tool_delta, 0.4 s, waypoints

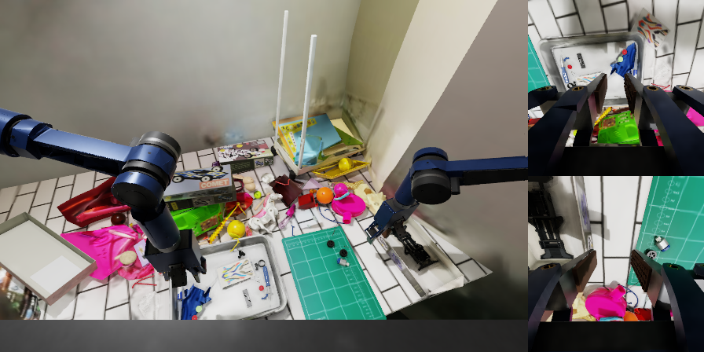R 349 700 366, 1 100 -1, -93 0 -36, 46. L -170 598 208, 0 100 0, -98 0 -18, 23. Base. Camera 794, 0 75 66, 100 0 0

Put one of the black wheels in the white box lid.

R438609513500499499492 L500500500500500500499 B500500500
